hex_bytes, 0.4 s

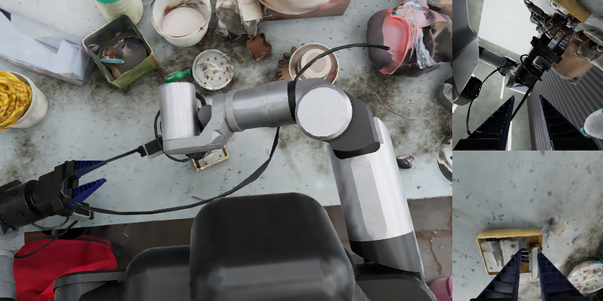R -78 984 188, -4 100 6, -39 -7 92, 27. L -259 851 83, 93 -19 31, -18 51 84, 44. Camera 1024, 0 99 15, 100 0 0

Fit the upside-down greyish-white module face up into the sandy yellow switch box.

7FD801829800800800FFF80080080080080080090E
